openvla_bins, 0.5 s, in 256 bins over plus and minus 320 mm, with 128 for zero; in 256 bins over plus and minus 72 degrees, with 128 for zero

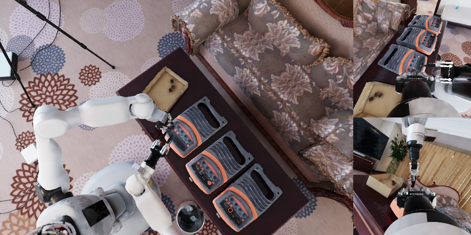R -40 87 1285, 52 -82 25, 78 32 -54, 39. L -22 51 1295, 42 35 84, -47 87 -13, 19. Camera 1447, 0 -20 -98

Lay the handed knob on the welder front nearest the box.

132 121 131 128 128 128 99 128 128 128 128 128 128 18
